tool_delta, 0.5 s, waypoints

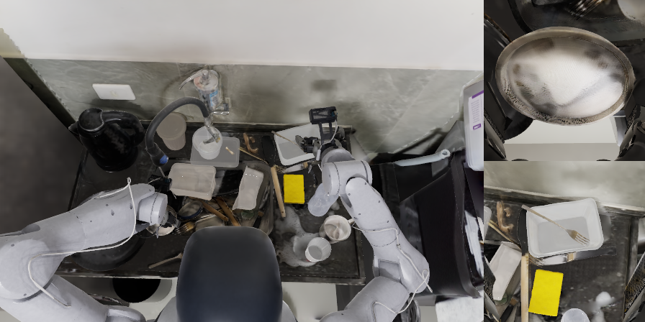R 228 893 496, -9 59 80, 99 -1 13, 121. L -255 1064 277, -6 99 11, 98 8 -18, 107. Camera 1173, 0 91 42, 100 0 0

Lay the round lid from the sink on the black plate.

L457363507497502509480
